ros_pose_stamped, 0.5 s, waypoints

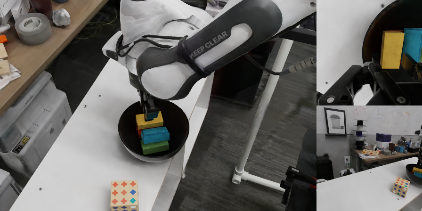R 590 -26 80, 1 -1 -100, -66 75 -1, 44. Camera 324 435 790, 28 -54 -79, -89 -45 0
pose: {position: {x: 0.5896, y: -0.0256, z: 0.0800}, orientation: {x: -0.355, y: 0.935, z: -0.005, w: 0.004}}
gripper: {position: 0.0437}

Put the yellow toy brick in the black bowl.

pose: {position: {x: 0.5793, y: -0.0224, z: 0.1610}, orientation: {x: -0.351, y: 0.936, z: 0.000, w: -0.001}}
gripper: {position: 0.0894}
